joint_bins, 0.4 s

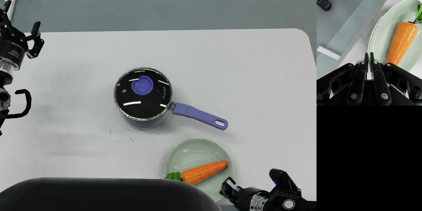R joints 32 -62 -2 119 -31 -17 -18, 213 -231 38, 33 32 -89, 64 62 46, 7. L joints -46 24 -34 -40 -11 -14 -21, 643 319 251, 99 -12 1, 6 54 84, 88. Camera 78 -50 924, 40 1 -91, 2 -100 0

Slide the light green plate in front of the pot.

148 161 129 121 122 134 100 0 128 128 128 128 128 128 128 255
